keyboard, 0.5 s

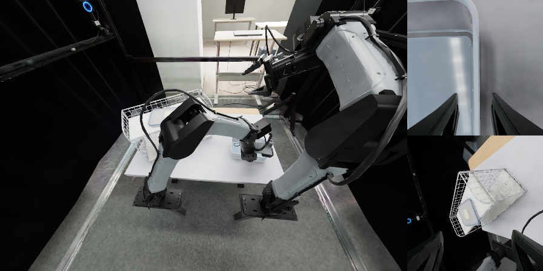R 166 215 436, -73 56 40, 49 83 -27, 78. L 224 534 289, 37 93 1, -17 8 -98, 39. Camera 570, -2 77 63, 100 3 0

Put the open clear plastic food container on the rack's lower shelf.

R> d1 w1 L> x39
